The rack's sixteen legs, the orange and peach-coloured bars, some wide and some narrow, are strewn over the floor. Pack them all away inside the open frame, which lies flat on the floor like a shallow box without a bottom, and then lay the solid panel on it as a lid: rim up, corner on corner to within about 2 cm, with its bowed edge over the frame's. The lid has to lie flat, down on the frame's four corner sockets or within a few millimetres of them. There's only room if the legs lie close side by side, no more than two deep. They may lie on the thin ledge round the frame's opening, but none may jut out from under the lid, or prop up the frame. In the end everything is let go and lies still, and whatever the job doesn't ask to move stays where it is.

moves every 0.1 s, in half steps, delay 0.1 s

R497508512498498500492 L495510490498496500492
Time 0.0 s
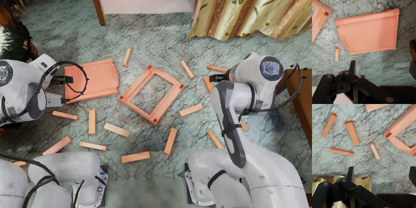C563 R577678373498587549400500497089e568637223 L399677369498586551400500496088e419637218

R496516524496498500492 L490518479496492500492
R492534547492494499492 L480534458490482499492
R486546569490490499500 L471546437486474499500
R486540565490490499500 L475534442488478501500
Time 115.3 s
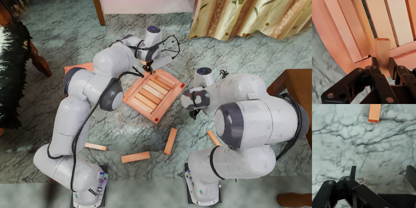C563 R570758364515597480419500441081e567610295 L499753438499600499416499446022e448644340

R548482436494506495500 L541488449502478498490
R548486434496508496500 L545488446502476498490
R550490432494508495500 L547490444500474496490
R559494423494508495500 L554492438500470496490
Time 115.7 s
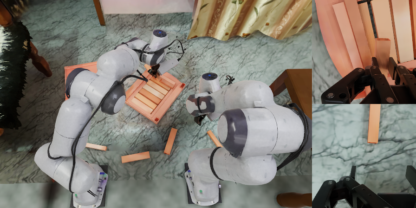C563 R577759354516596476417500444081e568609289 L507753431499600500424499435022e452642336

R561506419494510495500 L562500433500468496490
R559514423494510495500 L564506431500466498490
R546514438496508496500 L554506438500472498490
R532524459498506498500 L538516455500478498490
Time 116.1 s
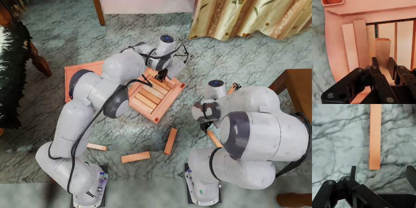C563 R586761342517594471414499448081e569609286 L517755423499600500434499424022e455642334

R522530476 L523522472500484496490
R517534485 L512528483500488496490
R513532491 L507526491500492496490
R510532495 L508526495500494498490
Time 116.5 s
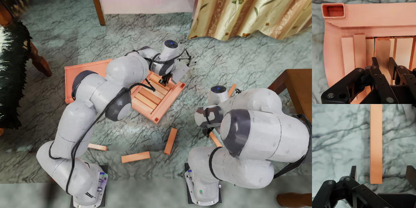C563 R588764338517594471414501450081e569609286 L521758419499600500439499420022e457642332

R510532499 L510526499
R510530501 L512524499
R510528503 L514522501
R510524503 L514518503
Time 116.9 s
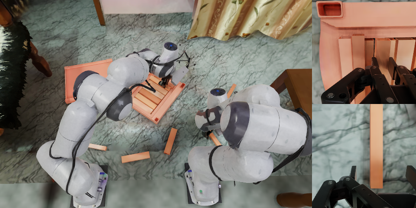C563 R588769337517594472414501450081e570609292 L520762418498600499440499420022e458643333

R510524505 L516518505
R511522507 L516518505
R511518509 L516512505
R511514509 L516508505
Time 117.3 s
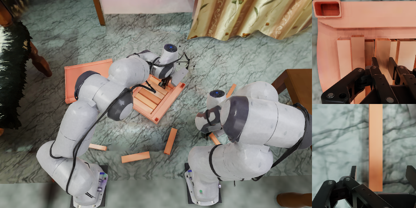C563 R588771336517594472414500450081e571610295 L520764418498600499440498420022e459644333

R513508511 L516504505
R513506511 L516500505
R515504511 L516500505
R513504511 L514500505
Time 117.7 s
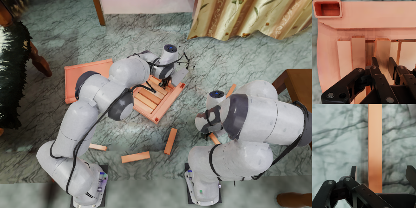C563 R588772336517594471414500450081e571610297 L521765418499600499441499419022e459645334

R513504511 L510502503
R513504511 L506502503
R513504511
R513504511
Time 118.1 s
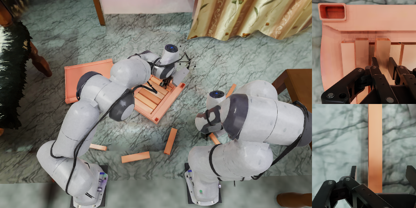C563 R588772336517594471414500450081e571610297 L522765419499600500441499419022e460645333

R513504511
R509504507
R504504504
R502502500
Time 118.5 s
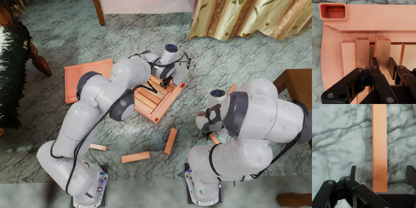C563 R589773338517594471413500451081e572610299 L522765419500600500442500419022e460646334

hold
hold
hold
hold
R500498500500500500460 L500500500500500500514
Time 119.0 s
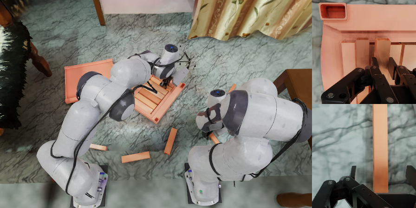C563 R590773338517594470413500450081e572610300 L522765419500600500442500419022e460646334

R500498500500500500460 L500500500500500500510
R500498500500500500460 L500500500500500500510
R500498500500500500460
R500498500500500500460
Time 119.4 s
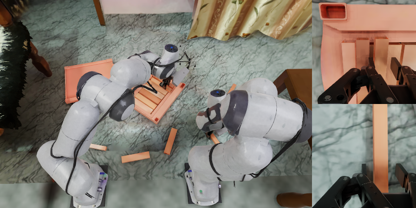C563 R590773338517594470413500451046e572610300 L522765419500600500442500419033e460646334

R498498500500500500460
R498498500500500500469
R498498500500500500478
R498498500500500500478
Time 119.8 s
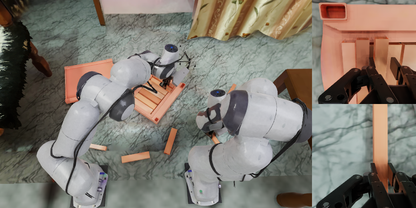C563 R590773338517594470413500451022e572610299 L522765419500600500442500419032e460646334

R498498500500500500478
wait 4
R498484500 L500486500
R498470500 L500472500
R496440502 L479456488498506498500
R492410505 L458442472496514496500
R477402516502496502490 L430444454492522495540
R464404525504494502490 L407452436491530493540
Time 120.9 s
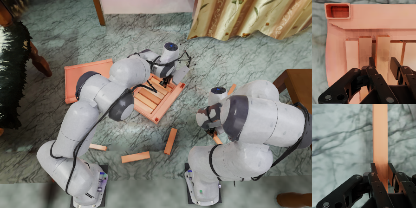C563 R591768338518593468413500451022e571610294 L522762420501600501440501420032e458644333

R454414526504492504490 L392460424489534493540
R456438518504494504490 L412470428491528491535
R452454524501494506490 L416476424493528491522
R447464530499494506490 L420480423493530491510
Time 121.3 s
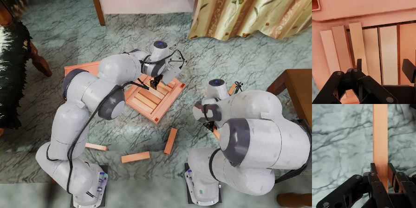C563 R587757343520593471414503449022e568609281 L509758415502600496431499428074e452635330

R441466537499492508490 L415482418491534489500
R447470532497494506490 L430482430493530491500
R445476535497494506490 L424482429493530491500
R443482537497494506490 L422482427495532492500
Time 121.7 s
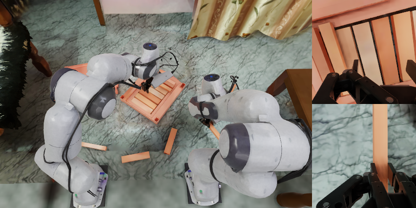C563 R581753348521594473416503446022e567609280 L499758408505600492422498437080e445630327

R436486543497494506490 L416482422493534491500
R443492535495496506490 L430482432495530492500
R441498537494496505490 L426480429495530492500
R440502541492498505490 L424480429495532492500
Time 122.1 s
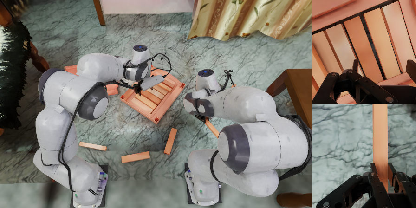C563 R575750354522594475418504442022e567609281 L488758402506599487415498447080e440625324

R434506546492498505490 L416482422493534491500
R442506539494498503490 L430482432495528494500
R440508541494498503490 L426482429493530493500
R438508541494498503490 L424482425493532493500
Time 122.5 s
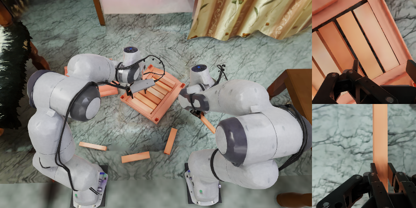C563 R569750360523594476421503439022e566609287 L478758396506598483409499458080e435622320

R434506544494498503490 L417482418491536493500
R443506537494500503490 L430480428492530495500
R440506539492500505490 L428478425490530495500
R438506541492500505490 L424478425490532495500
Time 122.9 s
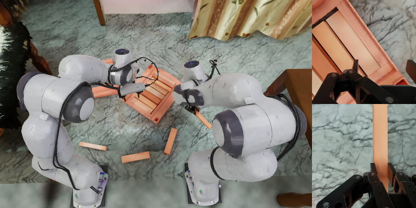C563 R562750366524594477423504436022e565609293 L467758390506597478405499470080e431619317

R434506544494498503490 L415480420490536495500
R443506537494500503490 L426482431492530497500
R441508537494500503490 L420482429492530499500
R440508539494500503490 L414480426492532499500
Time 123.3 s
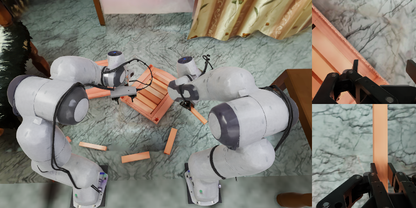C563 R555750373524594477425503434022e563610299 L458758383505596473402500482080e428617314

R436508545494498503490 L404482423492538501500
R443506537494500503490 L414482432494532501500
R440508539492500503490 L412480432494534503500
R440508541492500503490 L408480430494536503500
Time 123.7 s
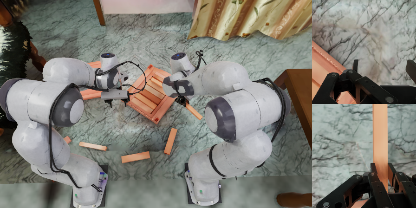C563 R549750379525594478427503432022e561612305 L448758377503595468400501494080e426615311

R436508545494498503490 L400482425492538503500
R445508537494500503490 L415482434494532503500
R445508537494500501490 L412482432494534503500
R442508539494498501490 L410482430492536503500
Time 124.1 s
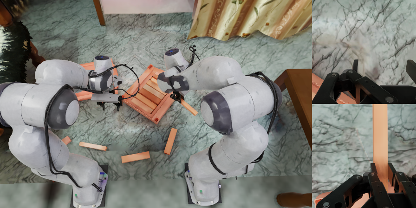C563 R542750385525594478429503430022e559614311 L438758371499593465400501506080e423614308

R438506547494498501490 L402482425492540503500
R449506538494498501490 L417482435494532503500
R448508542494498501490 L414482432494532503500
R448508544494498499490 L412480430494536503500
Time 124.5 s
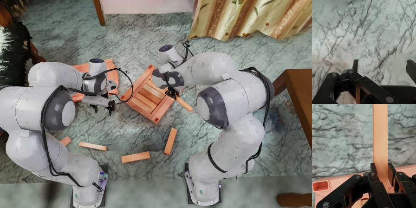C563 R535749391525595479431502428022e557616317 L427758364493592461402501519080e421613305

R444508549494496499490 L402480425492540505500
R452508540 L419480435494534503500
R450508544496496500490 L418480433494532503500
R452510546 L414482430494534503500
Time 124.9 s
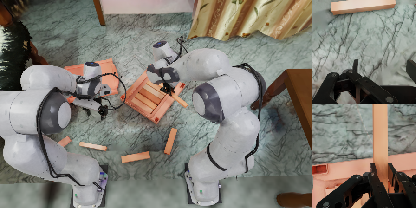C563 R528749397525595479433501426022e555619322 L416757358487590459405501531080e419612302

R447508552496496498490 L404482425492538505500
R458508543496496498490 L419482435494532503500
R456510546496494496490 L420482433494534503500
R453510550496494496490 L418484433494536505500
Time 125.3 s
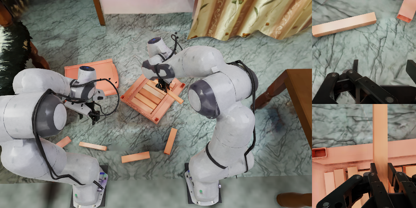C563 R522749402524595479434500425022e553622327 L406757352481588457409500542080e417611299

R449510556496492496490 L408484428494540505500
R458510548496494496490 L425486437494532503500
R457512550496494496490 L425490437496532504500
R455516554498492496490 L423496439496536504500
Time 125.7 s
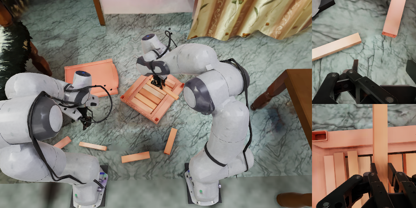C563 R514750409525595479437500423022e550627333 L394757345473586456416501554080e415610295

R449516560498492496490 L415502436495538506500
R440522567498490496490 L415514434496538504500
R438528569496490496490 L421524435496536504500
R444530561496490496490 L439524444498532502500
